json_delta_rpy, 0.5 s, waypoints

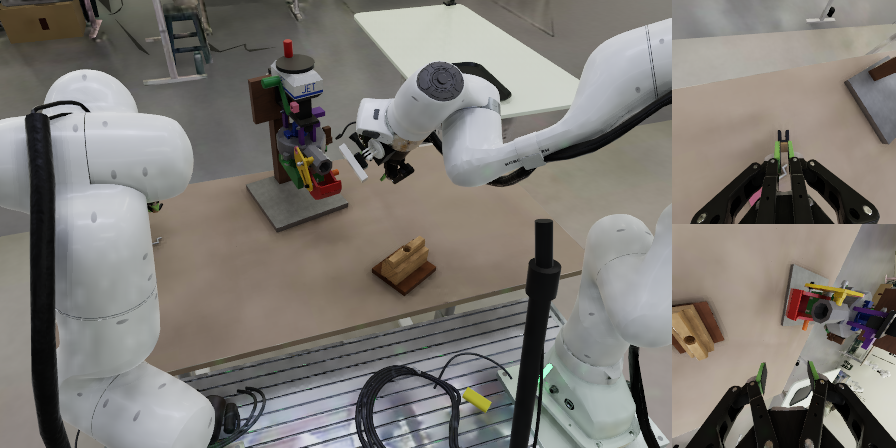R 423 -96 231, 58 6 -81, 73 39 56, 67. L 621 409 72, 38 -31 -87, -26 -94 22, 14. Camera -397 231 834, 72 -21 -66, -28 -96 0

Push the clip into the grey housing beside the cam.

{"right": {"position": {"x": -0.1, "y": 3.0, "z": -2.1}, "rotation": {"roll": 0.2, "pitch": -0.5, "yaw": 0.4}}, "left": {"position": {"x": -52.3, "y": -106.2, "z": 63.0}, "rotation": {"roll": -19.0, "pitch": 19.7, "yaw": 18.0}, "grip": 0.00}}
